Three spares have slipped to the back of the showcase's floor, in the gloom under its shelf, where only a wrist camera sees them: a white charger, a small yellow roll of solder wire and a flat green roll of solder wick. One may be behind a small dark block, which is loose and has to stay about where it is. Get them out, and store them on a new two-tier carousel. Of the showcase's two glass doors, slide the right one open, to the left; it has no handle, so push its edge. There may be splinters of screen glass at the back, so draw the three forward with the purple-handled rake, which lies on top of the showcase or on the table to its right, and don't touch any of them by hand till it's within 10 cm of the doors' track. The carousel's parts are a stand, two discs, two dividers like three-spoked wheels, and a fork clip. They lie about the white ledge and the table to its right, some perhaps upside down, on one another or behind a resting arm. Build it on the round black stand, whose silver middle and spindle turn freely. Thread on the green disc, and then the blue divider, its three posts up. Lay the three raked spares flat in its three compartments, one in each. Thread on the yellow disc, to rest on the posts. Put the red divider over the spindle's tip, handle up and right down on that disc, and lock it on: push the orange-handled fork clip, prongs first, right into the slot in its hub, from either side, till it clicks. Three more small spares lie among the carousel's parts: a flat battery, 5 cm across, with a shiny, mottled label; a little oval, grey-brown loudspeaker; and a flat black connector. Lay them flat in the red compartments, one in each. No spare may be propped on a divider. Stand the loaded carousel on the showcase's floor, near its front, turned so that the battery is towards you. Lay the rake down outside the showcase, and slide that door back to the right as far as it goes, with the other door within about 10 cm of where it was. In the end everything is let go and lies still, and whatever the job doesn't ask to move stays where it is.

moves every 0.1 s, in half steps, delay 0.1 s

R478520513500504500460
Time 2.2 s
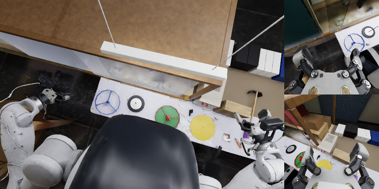C580 R615677264490525596600501510121e566692155 L394705298548560564579503438120e380669181

R453540525500508498460
R418560535502508500460
R400570540502510500460
R390576539504508501460e374518505
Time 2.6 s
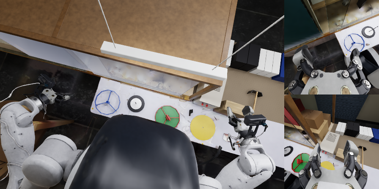C580 R605687269497527596600498503070e555696157 L394705298548560564579503438120e380669181

R388574535508504501460e380500494
R386586524506502503460
R384586520507500505468
R385586518507500507484e424466472
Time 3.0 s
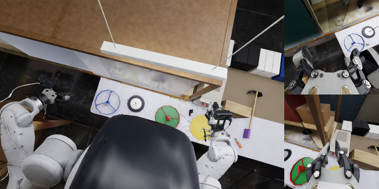C580 R584702275502522598600497499008e531697157 L394705298548560564579503438120e380669181

R387588517509502507500e452464462
R405582531509506505500
R424570549509512505500
R460538562506508503500
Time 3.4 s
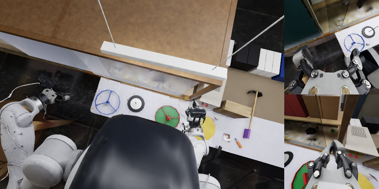C580 R566718281506515599600498494000e520692155 L394705298548560564579503438120e380669181

R485516567e535532534
R506500558e550532528
R502498548
R502498526
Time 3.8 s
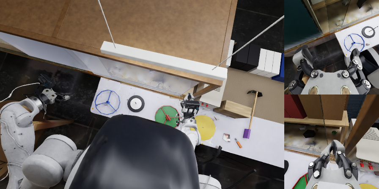C580 R563722292508514599600500491000e523697161 L394705298548560564579503438120e380669181

R501498510
hold
hold
hold
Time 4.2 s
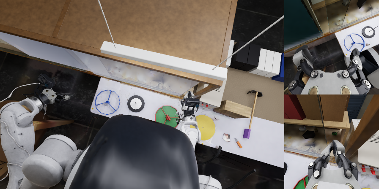C580 R563722295508513599600500492000e524698163 L394705298548560564579503438120e380669181

hold
R492498503
R484500504500498500500
R471500508500494500500
R463500509500494500500
R442500516500490500500e507500495
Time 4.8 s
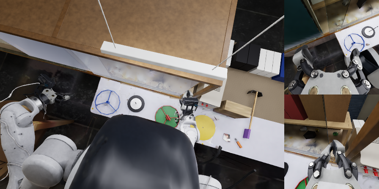C580 R560722296507513599600499493000e524698163 L394705298548560564579503438120e380669181

R426500518500488502500e509500495
R408500523498486502500
R397502526498486502500
R393500527500484502500
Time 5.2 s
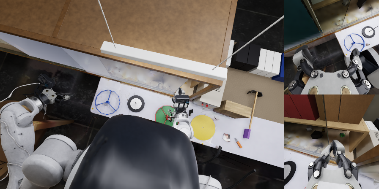C580 R544722300500514599600500500000e524698163 L394705298548560564579503438120e380669181

R393500527500484502500e503506510
R397500526500486500500e508508513
R393500527500484500500
R393500527500484502500
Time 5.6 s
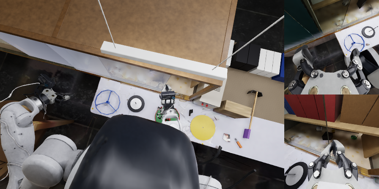C580 R528722305492514599600499508000e523699165 L394705298548560564579503438120e380669181

R395498526500484502500
R395498526500484500500e504510530
R395498526500486500500e509512533
R432498517500490500500e515510522 Le500500500
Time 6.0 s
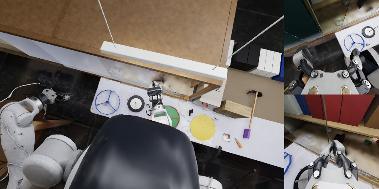C580 R509722310483514598599500517000e522700170 L394705298548560564579503438120e380669181

R471498506500494500500e522508511 Le500500500
R459500512500492500500
R459500510500494500500e513508518 Le500500500
R431498513500490502500
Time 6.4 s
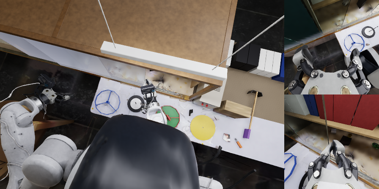C580 R500722312479514597598500521000e525702174 L394705298548560564579503438120e380669181

R453500510500492500500e511506521 Le500500500
R431498515500490500500
R457498510500494500500e509506523 Le500500500
R470496502e520506515 Le500500500
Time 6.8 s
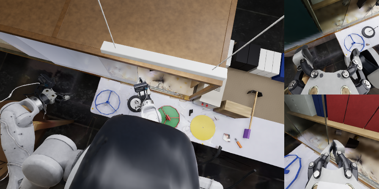C580 R490722315475514596597500525000e526703179 L394705298548560564579503438120e380669181

R455498510502492498500
R459500512502494498500e505504525 Le500500500
R429496514500490500500
R455498510500492500500e503502526 Le500500500
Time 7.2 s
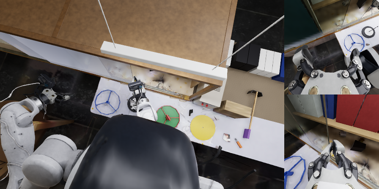C580 R483722317472514595596500528000e528704183 L394705298548560564579503438120e380669181

R431496513500488502500
R457500510500494500500e504502530 Le500500500
R435496513500490500500
R457498508500494500500e504500528 Le500500500
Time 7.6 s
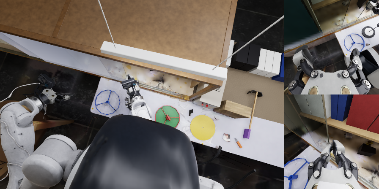C580 R473722320467514593594500533000e527704190 L394705298548560564579503438120e380669181

R439496512500492500500
R445498511502492500500
R445496510502492500500
R479496497
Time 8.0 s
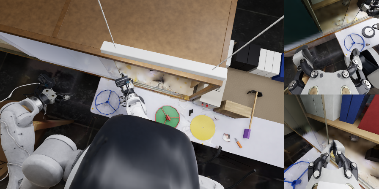C580 R464722322464514592593500536000e526704195 L394705298548560564579503438120e380669181

R506498487
R513500488e523506493
R505502495e516504500
R498496500
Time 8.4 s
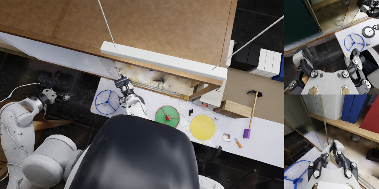C580 R464722321463514592593500538000e528704195 L394705298548560564579503438120e380669181

R498494500
hold
hold
hold
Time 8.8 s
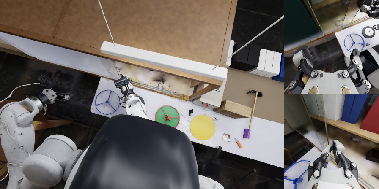C580 R464722321462514592592500538000e529704194 L394705298548560564579503438120e380669181

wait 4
R518492471
R535484445
R563494415494498499536
R581502400490496497536
R602520403483496494527
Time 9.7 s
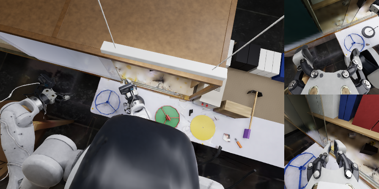C580 R473720309462516591592500539018e536705183 L394705298548560564579503438120e380669181

R607532413479496493508
R612536418479496491500
R612536416478494489500
R611536414476494487500
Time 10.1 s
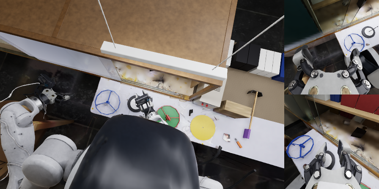C580 R497727289459533585590502543036e555699164 L394705298548560564579503438120e380669181

R609534414474496485500e569446430
R609534413474496483500e566440435
R611532412474496483500
R609534411473494481500
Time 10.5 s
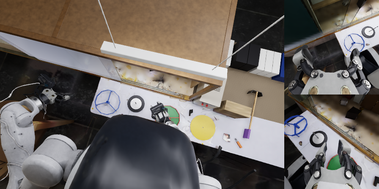C580 R516733274460550577589501545036e568690153 L394705298548560564579503438120e380669181

R607536411471494482500
R588534423474496483500
R570530438478496487500
R536516465489496493500
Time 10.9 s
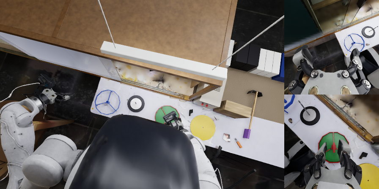C580 R535739257465568564588500548036e580676145 L394705298548560564579503438120e380669181

R515506488
Re493502495
Re492504497
hold
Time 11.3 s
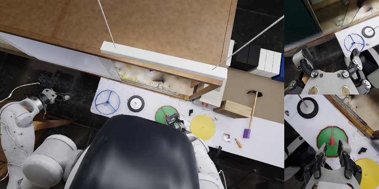C580 R538741255465571562587500549036e582673144 L394705298548560564579503438120e380669181

hold
hold
R497516505500502500500
R493532509
R491538511500504500500
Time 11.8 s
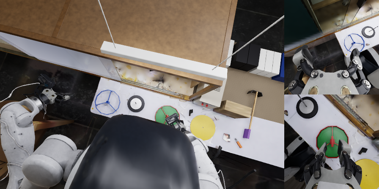C580 R538742255466571562587499549036e581674144 L394705298548560564579503438120e380669181

R494536513
R495532511
R497528508
R499516504500500502464
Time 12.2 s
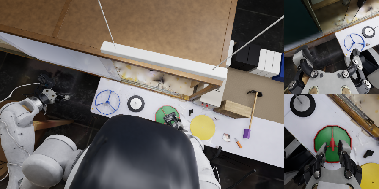C580 R537749257467571563588499548036e578679146 L394705298548560564579503438120e380669181

R498506502500500502464
R500502502500500500478
R500502502500500500493
R500502500500500500493
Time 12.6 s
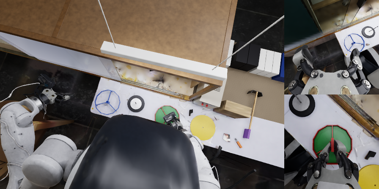C580 R536750257466570563588500548008e578679147 L394705298548560564579503438120e380669181

R502502500500500500493
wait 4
R500484500
R500468502
R505460503
R512464500
R544474494498514500493
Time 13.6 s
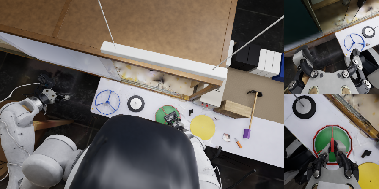C580 R537745257466570563588500548008e579677146 L394705298548560564579503438120e380669181

R571482488498528500493
R602486480498538498493
R620484474498542498493
R627484467498542498493
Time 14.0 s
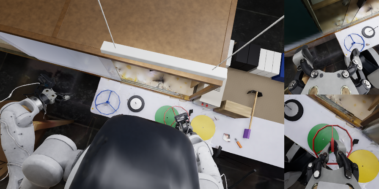C580 R553741255480571567596500529008e578671140 L394705298548560564579503438120e380669181

R626484465500542500493
R628486460500542500493e450480460
R630488458500542498493e449488469
R629492454500542498493
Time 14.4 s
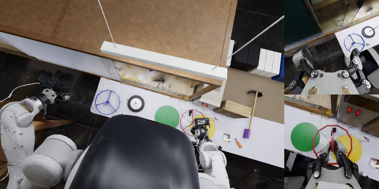C580 R579738248500571570600500500008e571665132 L394705298548560564579503438120e380669181

R627496454500542498493
R627500453499542496493
R627502453499542496493
R627500454500542498493
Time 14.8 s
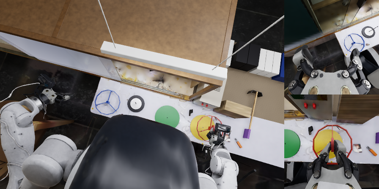C580 R604738239521571567596499470008e564665129 L394705298548560564579503438120e380669181

R627496456502540498493
R625490457501540496493
R627486454502540498493e496532519
R625478457504536499493e505532524
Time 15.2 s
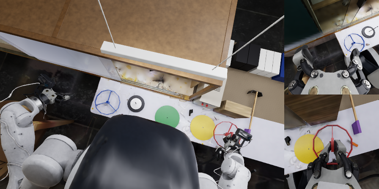C580 R632737228542571556581498442008e563670131 L394705298548560564579503438120e380669181

R625474457506536499493
R626474459504538499493
R626476459504538499493
R628486462504538499493
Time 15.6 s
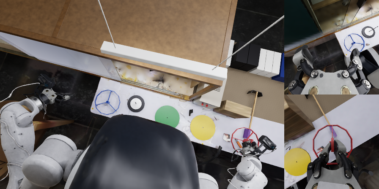C580 R654734220554570546566499425008e567675136 L394705298548560564579503438120e380669181

R628496460504540499493
R619522470502544502493
R614544474500546502493
R583558489500536500493
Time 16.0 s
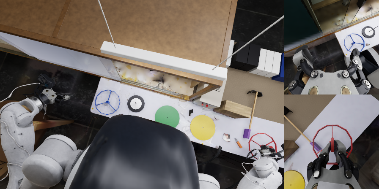C580 R679736212565570529540500408008e577679145 L394705298548560564579503438120e380669181

R558560496498528500493
R527554502498514502493
R509538507
R501520504
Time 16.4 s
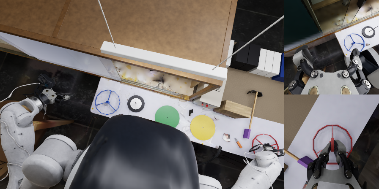C580 R690747210569571517525499403008e583683156 L394705298548560564579503438120e380669181

R498508502
hold
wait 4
R500508500
R500516500
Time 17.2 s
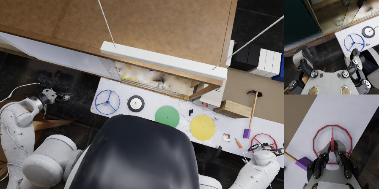C580 R689749211569570517525499403008e583684157 L394705298548560564579503438120e380669181

R500518498
R500512498
R500506500500500500517
R500502500500500500517
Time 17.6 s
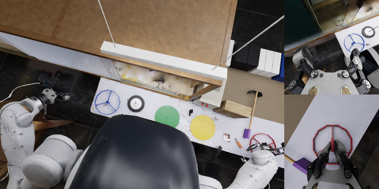C580 R689751211569571517525499403009e583684158 L394705298548560564579503438120e380669181

R500502500500500500513
hold
hold
hold
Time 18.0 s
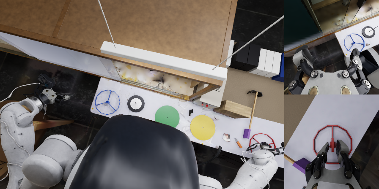C580 R689751211569571517525500403023e583684158 L394705298548560564579503438120e380669181

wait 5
R500480498
R500460498
R494448503503488494515
R485448510507474489515
R470470516508464487509
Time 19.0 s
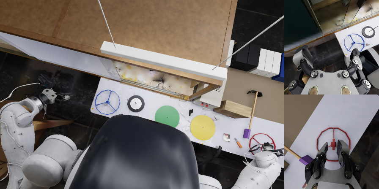C580 R688743212569568526534501406037e581682153 L394705298548560564579503438120e380669181

R461484525510458485500
R449500537514446482500
R446506546517436477500
R435522545517434477500
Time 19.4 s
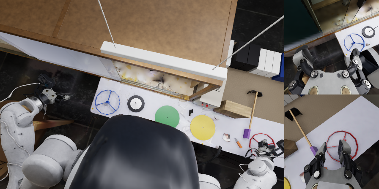C580 R678740222561552560569503428038e577680147 L394705298548560564579503438120e380669181

R425532544517432479500
R430532538513442488500
R445530528507454495500
R472514518504476497500
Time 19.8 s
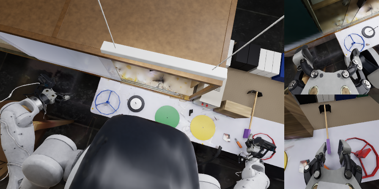C580 R665745230536540584592500460038e580679148 L394705298548560564579503438120e380669181

R496506503
hold
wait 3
R505512507
R508528513500496500500
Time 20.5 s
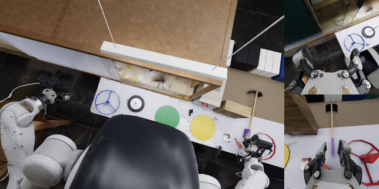C580 R663747231531539587594500466038e583679151 L394705298548560564579503438120e380669181

R506532515
R506530511
R503526510
R503526508
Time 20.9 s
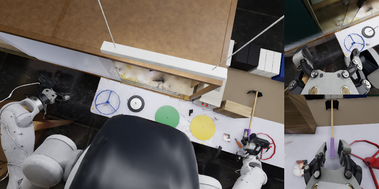C580 R664753233530539587595500468038e585681156 L394705298548560564579503438120e380669181

R503514506500500500462
R500504502500500500462
R500500502500500500476
R500500500500500500488
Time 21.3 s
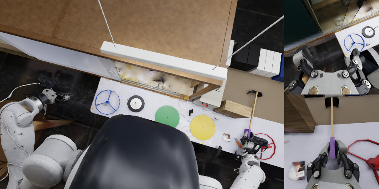C580 R664755234530539587595500468013e586682159 L394705298548560564579503438120e380669181

R500500500500500500488
R500500500500500500488
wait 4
R500488500
R500474500
R496462499504498497490
R494460497504496497490
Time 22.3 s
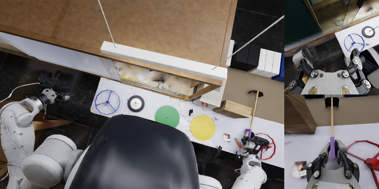C580 R664752234530539587595500468013e585681156 L394705298548560564579503438120e380669181

R475428479514484496490
R457392467524472495490
R464400458523474493490e514438452
R475420463519480491490e518442467
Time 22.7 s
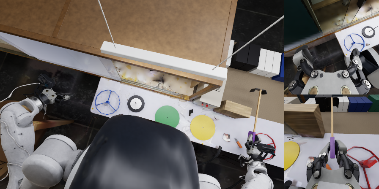C580 R658735230519526595598500480013e585675149 L394705298548560564579503438120e380669181

R474456475507484495490
R478476485502488498490
R457476494499480496490
R435472495499472494490e520444481
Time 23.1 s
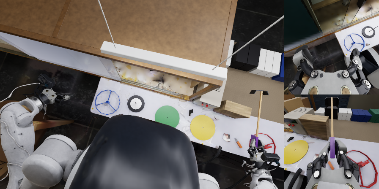C580 R653726226509520598600498492013e587666144 L394705298548560564579503438120e380669181

R412476490501464494490e524438485
R397490486501460496490
R392506474498464498490
R393512468496468501490
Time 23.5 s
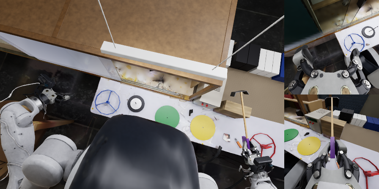C580 R635722224485518597598493516013e590657141 L394705298548560564579503438120e380669181

R383520455490464501490e509454491
R378524448488458502490e513452494
R382530464486462502490
R393528486488472500490
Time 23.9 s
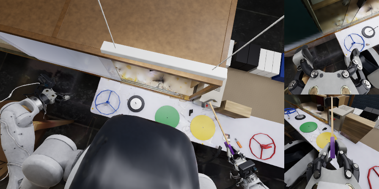C580 R612726215460524589591495542013e590650138 L394705298548560564579503438120e380669181

R402524519494484499490
R406526539496492499490
R410524569500504500490
R415524588504512499490e455550482
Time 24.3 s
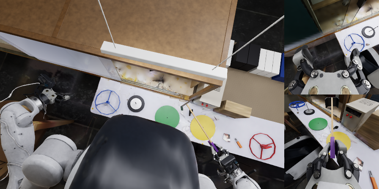C580 R593733220453531583586496551013e587650136 L394705298548560564579503438120e380669181

R421520600506518501490e445562483
R427516605504524501490
R432510608502530502490
R430508608502534502490
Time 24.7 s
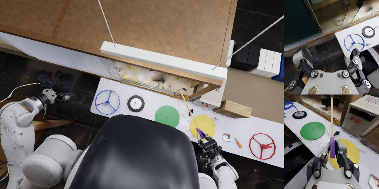C580 R579739238466532589593494537013e577661133 L394705298548560564579503438120e380669181

R436500620505536503490
R441494629505540505490
R448490634505538505490
R447492630503536506490
